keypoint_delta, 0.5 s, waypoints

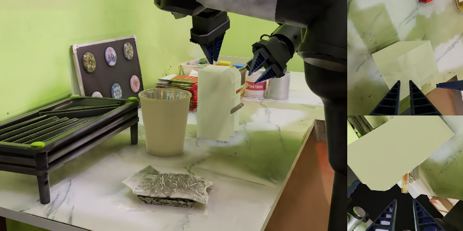R 225 224 1168, -64 46 -61, 63 77 -8, 27. L 104 167 1117, 8 89 44, 66 -38 65, 15. Camera 383, 0 28 96, 100 -1 0

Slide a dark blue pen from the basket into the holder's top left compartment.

R536461522496496501502503500 L437487443490531432494513435
